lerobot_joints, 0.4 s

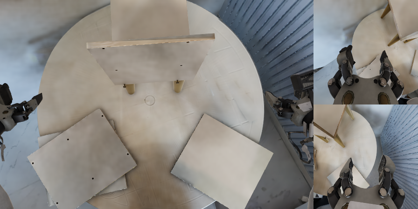R joints -88 -72 113 -121 -52 -24 74, 429 -322 256, 70 27 -66, 33 -94 -4, 77. L joints 87 -87 -120 -121 57 -29 -77, 417 348 255, 73 -21 -65, -18 -98 12, 78. Camera 300 -7 896, 14 1 -99, 0 -100 -1
{"right_j1.pos": -88.3, "right_j2.pos": -72.0, "right_j3.pos": 112.5, "right_j4.pos": -121.0, "right_j5.pos": -51.6, "right_j6.pos": -24.0, "right_j7.pos": 74.2, "right_grip.pos": 64, "left_j1.pos": 87.3, "left_j2.pos": -86.9, "left_j3.pos": -119.7, "left_j4.pos": -120.6, "left_j5.pos": 56.6, "left_j6.pos": -29.1, "left_j7.pos": -76.5, "left_grip.pos": 65}

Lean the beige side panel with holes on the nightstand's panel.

{"right_j1.pos": -90.9, "right_j2.pos": -66.9, "right_j3.pos": 100.2, "right_j4.pos": -125.2, "right_j5.pos": -48.4, "right_j6.pos": -13.6, "right_j7.pos": 82.5, "right_grip.pos": 18, "left_j1.pos": 97.5, "left_j2.pos": -85.2, "left_j3.pos": -122.9, "left_j4.pos": -123.7, "left_j5.pos": 48.8, "left_j6.pos": -19.6, "left_j7.pos": -80.0, "left_grip.pos": 18}
